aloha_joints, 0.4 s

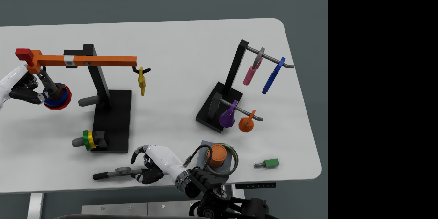R joints 17 -22 26 103 -95 -10 -27, 311 23 68, -2 97 -22, 100 2 -1, 27, tips -68 113 186, -76 165 204, -73 119 151, -92 124 140, -112 128 130. L joints -59 50 -7 -79 42 7 3, 510 220 194, 17 -90 -39, 98 18 1, 23, tips 49 114 185, 52 175 195, 53 127 144, 74 131 135, 95 135 126. Camera 82 -48 894, 44 -3 -90, -7 -100 0
[-1.030, 0.876, -0.120, -1.379, 0.738, 0.120, 0.050, 0.26, 0.049, 0.114, 0.185, 0.052, 0.175, 0.195, 0.053, 0.127, 0.144, 0.074, 0.131, 0.135, 0.095, 0.135, 0.126, 0.296, -0.392, 0.454, 1.798, -1.655, -0.176, -0.475, 0.29, -0.068, 0.113, 0.186, -0.076, 0.165, 0.204, -0.073, 0.119, 0.151, -0.092, 0.124, 0.140, -0.112, 0.128, 0.130]

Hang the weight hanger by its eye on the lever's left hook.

[-1.011, 0.823, -0.111, -1.309, 0.747, 0.123, 0.018, 0.00, 0.049, 0.114, 0.185, 0.052, 0.175, 0.195, 0.053, 0.127, 0.144, 0.074, 0.131, 0.135, 0.095, 0.135, 0.126, 0.294, -0.344, 0.436, 1.742, -1.673, -0.189, -0.462, 0.23, -0.068, 0.112, 0.187, -0.076, 0.165, 0.204, -0.073, 0.119, 0.151, -0.092, 0.124, 0.140, -0.112, 0.128, 0.130]
